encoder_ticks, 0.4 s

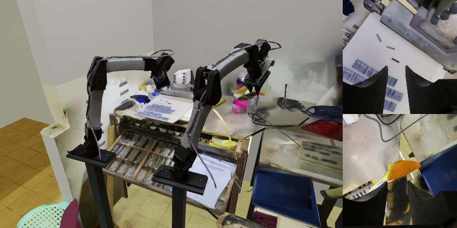R joints -32 112 129 -67 -3 -1, 394 -472 287, 57 -30 -76, -50 -86 -4, 33. L joints -38 103 98 -44 -39 -59, 414 9 231, 79 18 -59, 43 -84 32, 29. Camera -669 -429 683, 83 30 -47, 34 -94 0
1680,3317,3520,1280,2011,2040,33,1615,3220,3160,1546,1603,1372,29

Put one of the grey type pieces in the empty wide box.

1598,3430,3410,1467,2023,2038,0,1663,3483,3520,1233,1504,1303,28
